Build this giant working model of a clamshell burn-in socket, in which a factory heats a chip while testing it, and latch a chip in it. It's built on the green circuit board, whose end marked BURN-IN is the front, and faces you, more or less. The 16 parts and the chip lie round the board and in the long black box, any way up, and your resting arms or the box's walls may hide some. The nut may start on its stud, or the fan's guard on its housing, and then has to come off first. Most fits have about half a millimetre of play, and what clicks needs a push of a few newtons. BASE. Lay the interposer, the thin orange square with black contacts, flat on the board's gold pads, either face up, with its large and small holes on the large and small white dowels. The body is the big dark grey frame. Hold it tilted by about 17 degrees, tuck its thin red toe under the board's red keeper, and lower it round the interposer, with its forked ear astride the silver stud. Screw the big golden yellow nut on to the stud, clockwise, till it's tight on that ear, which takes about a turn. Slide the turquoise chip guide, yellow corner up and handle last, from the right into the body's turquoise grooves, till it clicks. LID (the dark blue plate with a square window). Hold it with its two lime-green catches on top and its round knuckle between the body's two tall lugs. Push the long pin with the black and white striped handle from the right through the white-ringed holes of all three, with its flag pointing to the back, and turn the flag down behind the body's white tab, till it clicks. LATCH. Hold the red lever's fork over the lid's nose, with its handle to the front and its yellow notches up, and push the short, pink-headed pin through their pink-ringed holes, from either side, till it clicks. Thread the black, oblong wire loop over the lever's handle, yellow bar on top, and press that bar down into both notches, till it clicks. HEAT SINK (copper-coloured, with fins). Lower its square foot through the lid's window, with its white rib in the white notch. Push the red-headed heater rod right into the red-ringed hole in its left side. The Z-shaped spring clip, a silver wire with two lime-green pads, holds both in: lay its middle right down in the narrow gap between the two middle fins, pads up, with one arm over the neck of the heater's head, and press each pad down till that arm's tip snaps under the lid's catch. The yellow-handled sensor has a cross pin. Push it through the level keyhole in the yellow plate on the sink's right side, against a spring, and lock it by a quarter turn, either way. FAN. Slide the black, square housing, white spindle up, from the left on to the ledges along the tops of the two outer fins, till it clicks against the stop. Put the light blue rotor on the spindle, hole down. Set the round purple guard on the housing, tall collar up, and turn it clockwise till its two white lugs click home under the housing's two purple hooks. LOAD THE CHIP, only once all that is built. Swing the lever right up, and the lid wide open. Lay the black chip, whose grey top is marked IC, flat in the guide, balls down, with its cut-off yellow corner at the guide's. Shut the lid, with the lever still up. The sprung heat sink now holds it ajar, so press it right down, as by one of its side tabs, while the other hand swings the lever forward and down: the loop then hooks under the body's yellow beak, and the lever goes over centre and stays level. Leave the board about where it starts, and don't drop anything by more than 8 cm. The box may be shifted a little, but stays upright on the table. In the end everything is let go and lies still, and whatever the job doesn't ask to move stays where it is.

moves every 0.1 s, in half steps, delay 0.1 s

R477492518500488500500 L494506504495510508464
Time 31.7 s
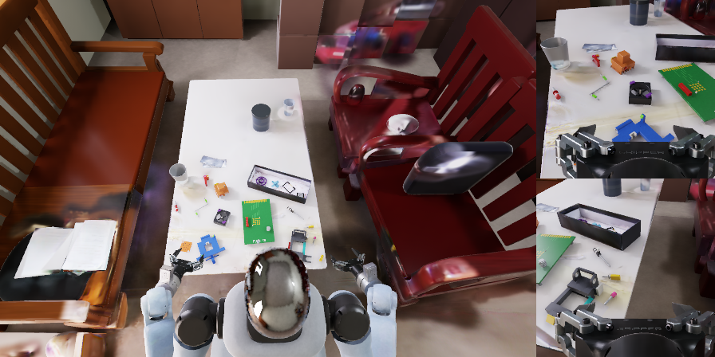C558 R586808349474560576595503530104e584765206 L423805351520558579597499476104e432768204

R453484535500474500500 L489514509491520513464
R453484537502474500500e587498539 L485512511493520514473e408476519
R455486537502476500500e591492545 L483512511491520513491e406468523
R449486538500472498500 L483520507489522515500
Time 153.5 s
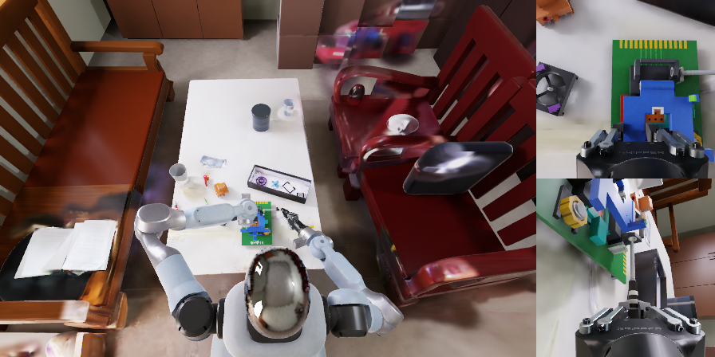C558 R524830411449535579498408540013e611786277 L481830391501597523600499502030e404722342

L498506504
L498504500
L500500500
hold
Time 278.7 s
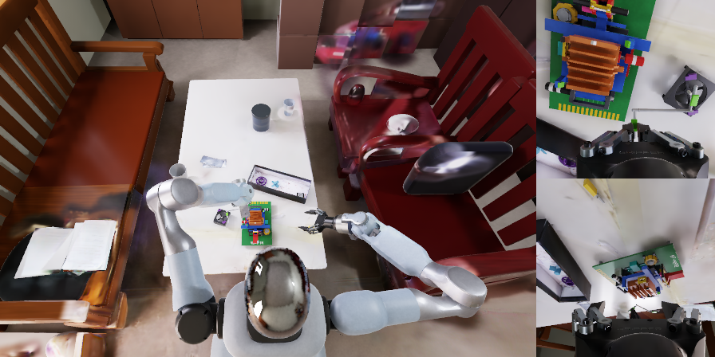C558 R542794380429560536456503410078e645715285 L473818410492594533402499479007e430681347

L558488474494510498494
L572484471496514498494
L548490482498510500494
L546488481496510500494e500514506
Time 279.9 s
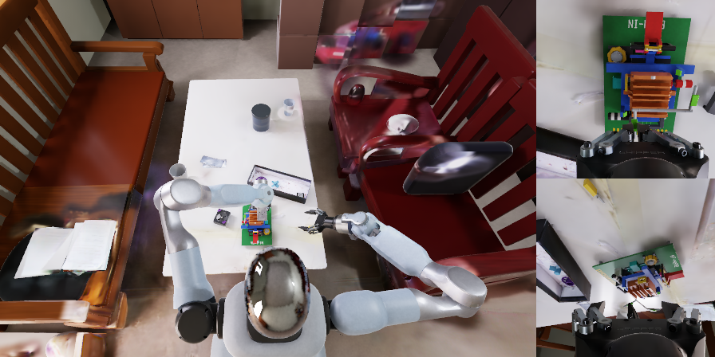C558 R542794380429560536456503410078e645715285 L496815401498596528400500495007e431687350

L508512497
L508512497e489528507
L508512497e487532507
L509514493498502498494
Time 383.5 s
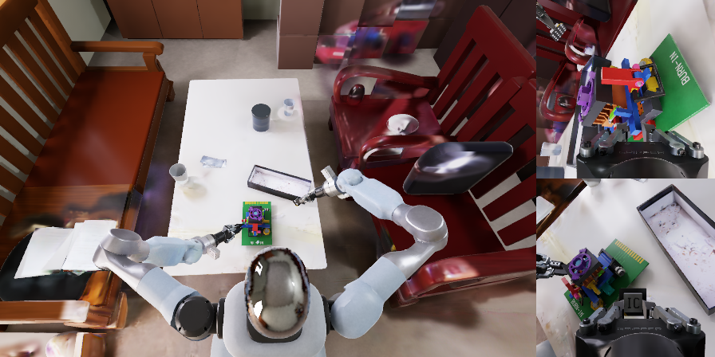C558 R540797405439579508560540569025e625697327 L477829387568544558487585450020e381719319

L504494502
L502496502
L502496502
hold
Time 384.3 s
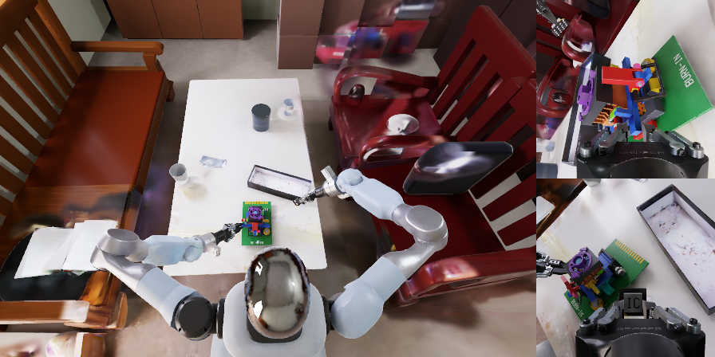C558 R540797405439579508560540569025e625697327 L476825388566552555489578439020e380715317

L501434538466488501500
L501442544466490503500
L500448550468492504500
L498460556467490506500
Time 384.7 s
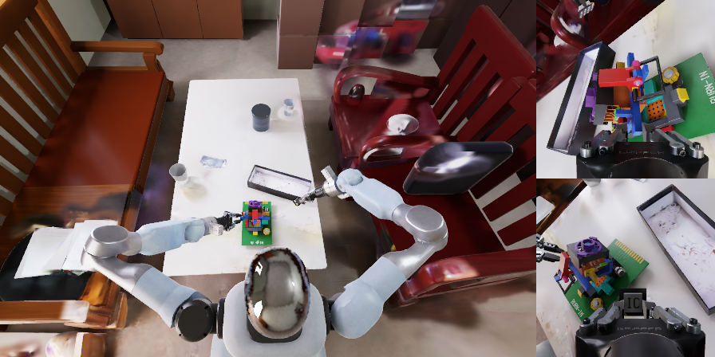C558 R540797405439579508560540569025e625697327 L477815394562565545494561421020e380705316

L495468562465490507500
L495478562467492508500
L489488559471492508500
L489498543477494506500
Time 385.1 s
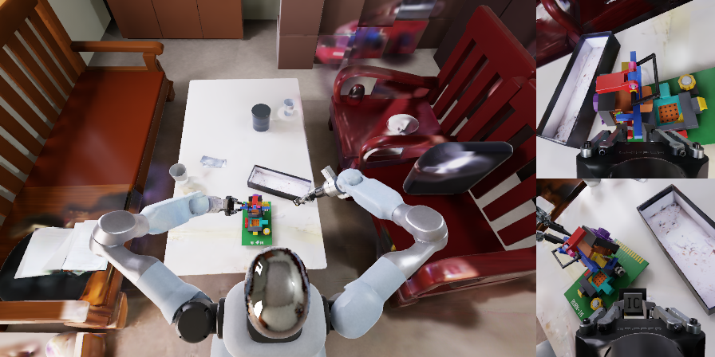C558 R540797405439579508560540569025e625697327 L478809404557577531497539408020e387698324

L489502537483494507500
L490508527484496505500
L493510519484498505500
L491512517488496505500
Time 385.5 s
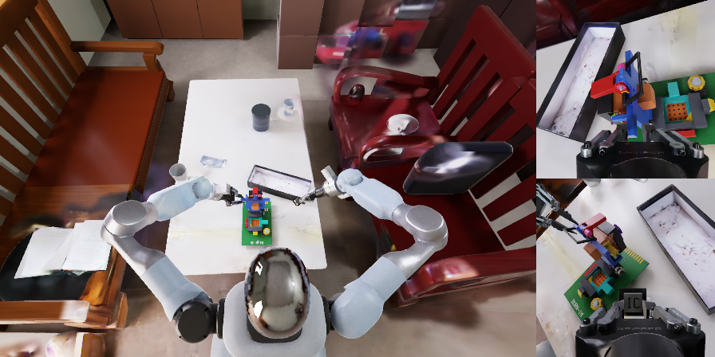C558 R540797405439579508560540569025e625697327 L477808412553582522499526403020e394696331

L493512514490496503500e513512515
L494512504492498501500e507512511
L496512504492498501500
L496512504490498503500
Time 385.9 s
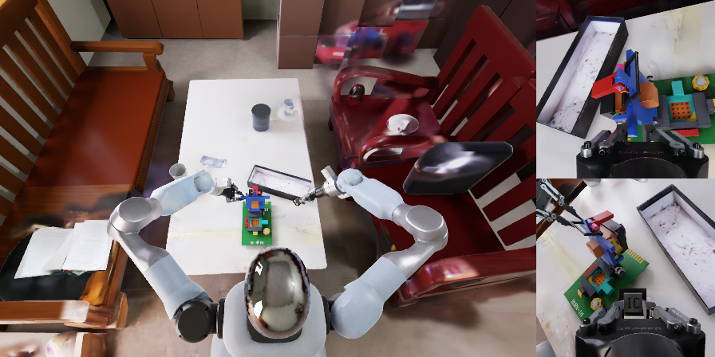C558 R540797405439579508560540569025e625697327 L477808415552583519500522403020e397697334

L496514506490498503500
L494514506492500503500
L492512501
L494510498
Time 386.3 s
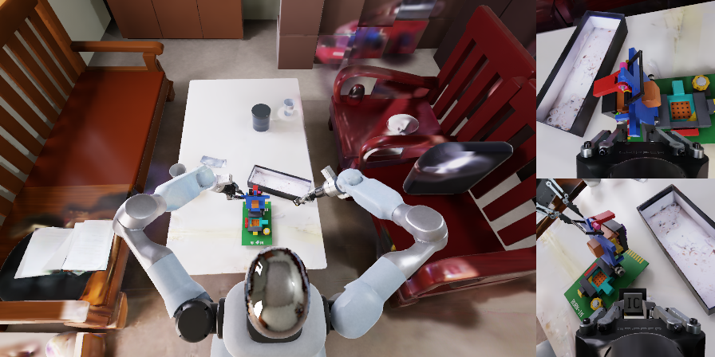C558 R540797405439579508560540569025e625697327 L477809417550585516500518402020e399697337

L496510494
L496510494
L496510494
L496506496
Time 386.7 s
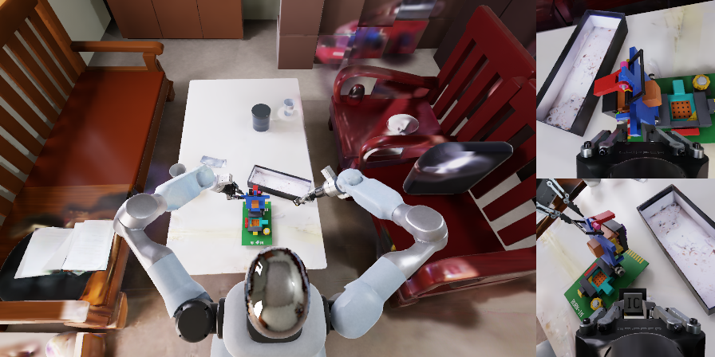C558 R540797405439579508560540569025e625697327 L477809417550585515500517402020e400697337

L496504498
L496504498
L498502498
hold
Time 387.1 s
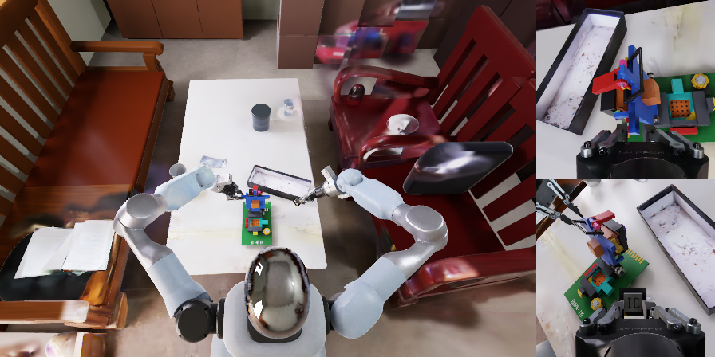C558 R540797405439579508560540569025e624697327 L476810416550585515500517401020e400698337

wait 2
R474514496496512494490
R449528490495522486490
R438526475493514485490
R440528475493514485490e455468539
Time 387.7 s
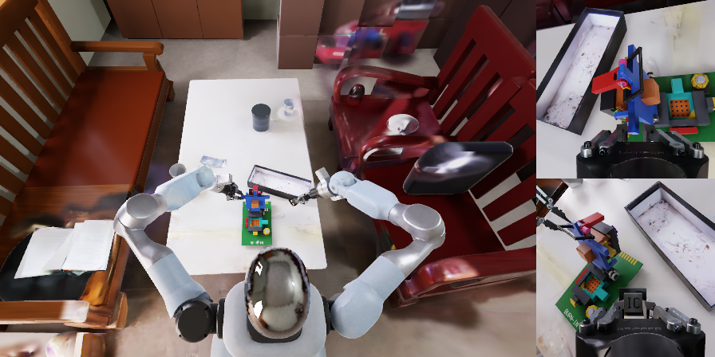C558 R535801406445583513570537561025e622696330 L476810416550585515500517401020e400698337

R439532483493520483490e438460547
R447528480495514484490
R449528482495516484490
R443530486493522483490
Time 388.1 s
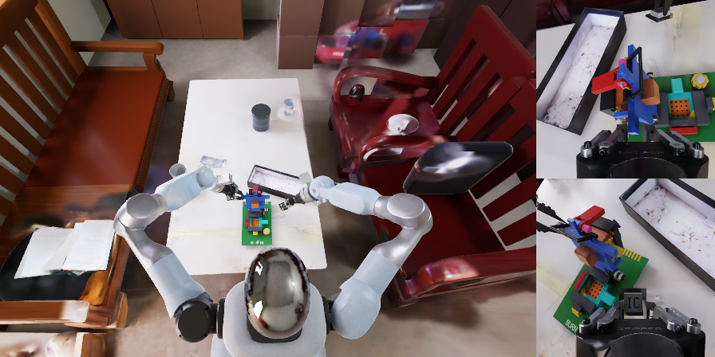C558 R524807403457589517582530549025e611691338 L476810416550585515500517401020e400698337

R443526482495516488490e429482543
R445526484495516486490e425488540
R447532486493520481490
R445526488495516486490
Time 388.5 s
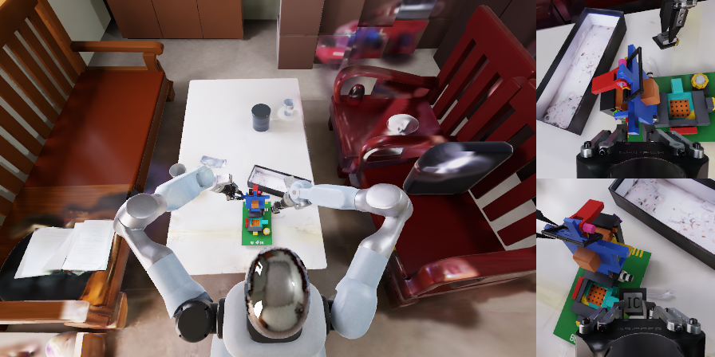C558 R513812401470594518591522534025e597689347 L476810416550585515500517401020e400698337

R448526492495518486490
R442528494495522484490e441560538
R444524492497518486490e469588534
R443528488495520490490
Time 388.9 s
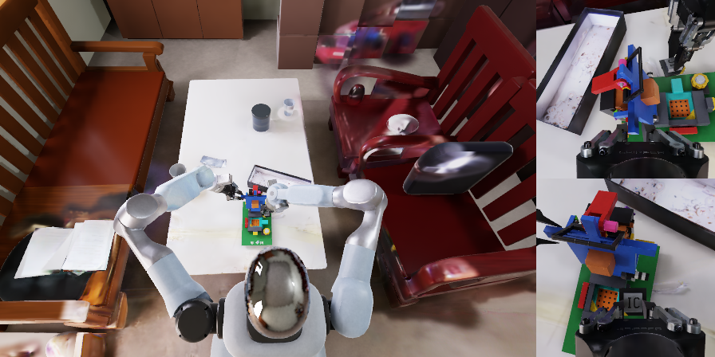C558 R502818399485597519597511521025e582696355 L476810416550585515500517401020e400698337

R445526490493520489490
R447524488493516491490e459600517
R462518495496512494490
R476522498498508498490
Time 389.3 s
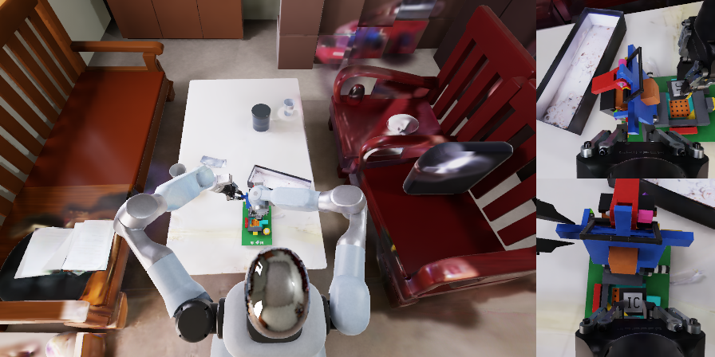C558 R492823396496599516600503507025e576716359 L476810416550585515500517401020e400698337

R488522501e494558500
R494522500498504498490e502568496
R492520493
R492514497
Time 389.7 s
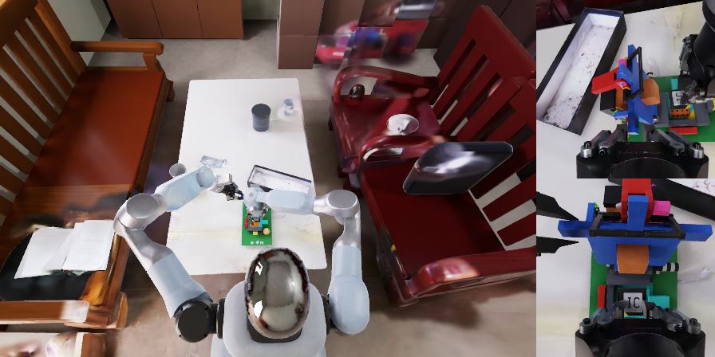C558 R490827396498599515600502505025e573725359 L476810416550585515500517401020e400698337

R496512500500502498490e498546494
R494512500e499554492
R490516493
R494512498
